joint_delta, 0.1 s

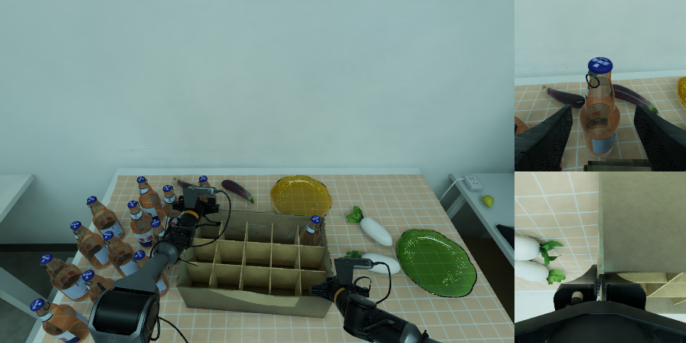R joints 48 74 -41 -46 43 81, 270 -159 148, 63 -4 -77, 6 100 0, 4. L joints -6 105 -67 0 -12 -2, 545 233 191, 93 -9 -36, -9 -100 0, 64. Camera -51 59 905, 70 -1 -71, -1 -100 1

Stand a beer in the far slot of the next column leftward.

R500500500500500500496 L505524474476504526499
